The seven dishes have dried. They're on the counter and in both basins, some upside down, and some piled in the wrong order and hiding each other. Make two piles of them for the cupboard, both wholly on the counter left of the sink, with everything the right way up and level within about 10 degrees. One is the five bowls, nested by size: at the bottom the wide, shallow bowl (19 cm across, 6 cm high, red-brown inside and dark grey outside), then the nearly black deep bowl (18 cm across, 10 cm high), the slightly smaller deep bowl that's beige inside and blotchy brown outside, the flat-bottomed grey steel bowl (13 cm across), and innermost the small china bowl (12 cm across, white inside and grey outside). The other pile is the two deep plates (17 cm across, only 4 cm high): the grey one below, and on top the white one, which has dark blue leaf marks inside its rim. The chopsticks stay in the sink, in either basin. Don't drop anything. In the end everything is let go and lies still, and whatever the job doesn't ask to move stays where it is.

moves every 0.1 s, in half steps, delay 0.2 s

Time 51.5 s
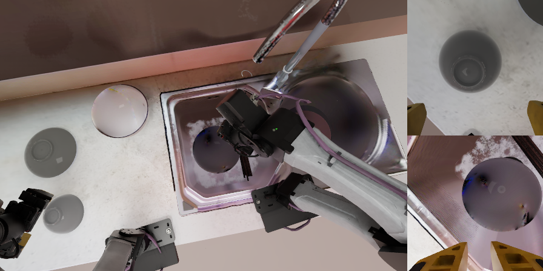C577 R517650285475594521581532450019 L393644230486599507541499591086

R561494500510500503500
R559494499508498500500
R562500503506498500500
R579504504507502498500
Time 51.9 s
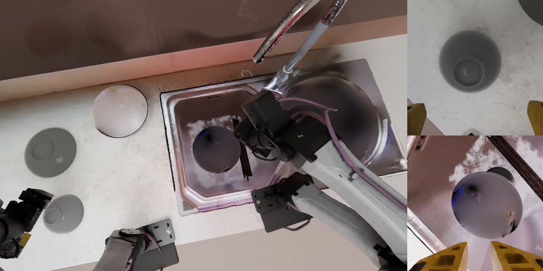C577 R529651285476594524578534447019 L393644230486599507541499591086

R581508502505502497500
R577512501504498495500
R565512501502496494500
R565516501501494496500
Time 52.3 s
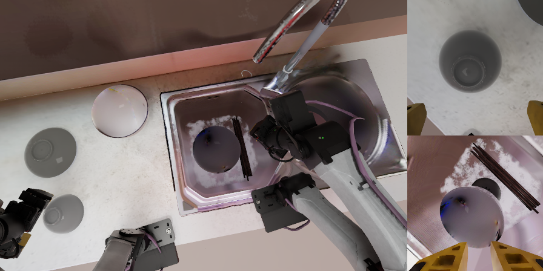C577 R542654285479594526574533441019 L393644230486599507541499591086

R567518506501496496500
R561516506501496496500
R560518508502494494500
R563520511502492494500
